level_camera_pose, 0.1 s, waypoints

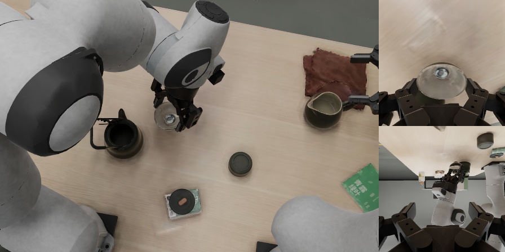R 338 821 401, -95 28 16, -17 0 -99, 85. L -49 985 382, -28 92 -27, 66 -2 -75, 73. Camera 1050, 0 94 34, 100 0 0
R584705350405528516483500401085 L488746346472592473566498425073

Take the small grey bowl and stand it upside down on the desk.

R569706352405527518481499402085 L491732347495575435568454442033
